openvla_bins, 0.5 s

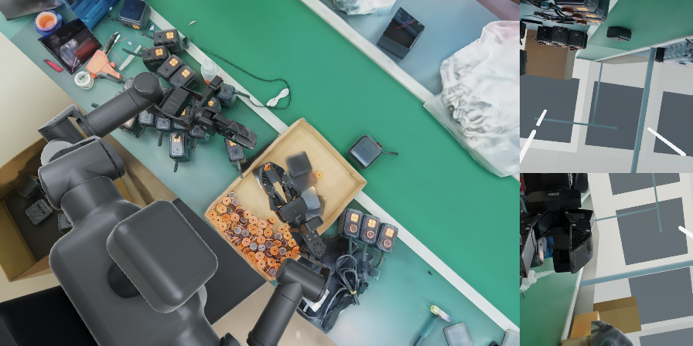R 27 -13 995, -50 -86 6, 85 -47 25, 25. L -20 -88 994, 89 45 -11, 3 -29 -96, 46. Camera 1209, 0 -15 -99

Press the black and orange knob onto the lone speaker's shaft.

128 115 114 153 110 131 29 139 135 126 101 134 129 107
